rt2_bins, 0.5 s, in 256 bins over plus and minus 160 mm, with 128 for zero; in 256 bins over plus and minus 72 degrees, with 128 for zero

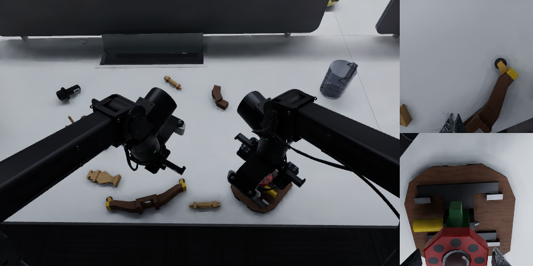R 287 -131 85, -2 1 -100, 72 70 -1, 58. L 309 124 104, 16 -2 -99, -53 -85 -7, 0. Camera 4 4 707, 54 2 -84, -1 -100 -3

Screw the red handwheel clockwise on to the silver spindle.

0 128 128 128 129 129 127 208 128 128 128 128 128 128 255
